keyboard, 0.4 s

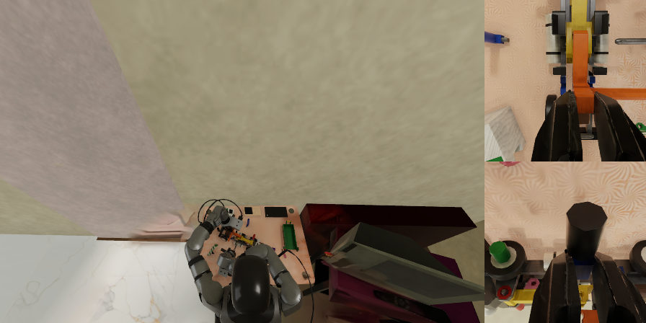R -26 1086 271, 19 90 40, -92 2 39, 12. L -30 1024 375, 34 93 -15, -40 0 -92, 12. Camera 1145, 2 77 64, 100 -2 0

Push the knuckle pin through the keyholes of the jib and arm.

R> a2 w11 x12 L> x12
